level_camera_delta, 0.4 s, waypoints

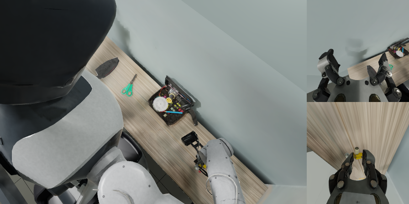R 225 959 76, 1 100 1, 85 -1 52, 26. L -286 638 714, 90 25 35, 36 1 -93, 121. Camera 994, 0 94 35, 100 0 0

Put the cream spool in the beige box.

R496518499499500500499
